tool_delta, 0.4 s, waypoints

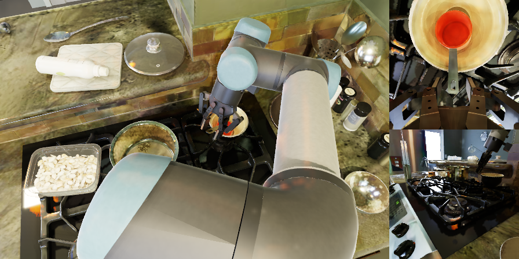R 45 679 454, -29 91 -29, 71 0 -70, 39. Camera 827, 0 83 55, 100 0 0

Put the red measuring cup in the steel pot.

R499500508500500500491
